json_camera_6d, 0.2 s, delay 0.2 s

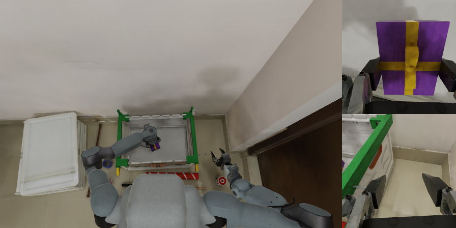R 290 237 1243, -26 -52 82, 95 -28 13, 60. L -132 230 1475, 0 36 93, 92 -37 14, 70. Camera 1568, 2 -37 -93
{"right": {"position": [0.290, 0.237, 1.243], "rotation": [-0.159, -0.811, -0.563, 0.952, -0.277, 0.131], "gripper": 0.060}, "left": {"position": [-0.132, 0.230, 1.475], "rotation": [-0.392, -0.857, 0.333, 0.920, -0.366, 0.142], "gripper": 0.070}}

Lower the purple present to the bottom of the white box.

{"right": {"position": [0.290, 0.237, 1.243], "rotation": [-0.159, -0.810, -0.564, 0.952, -0.277, 0.130], "gripper": 0.061}, "left": {"position": [-0.132, 0.248, 1.515], "rotation": [-0.385, -0.858, 0.340, 0.923, -0.352, 0.156], "gripper": 0.063}}
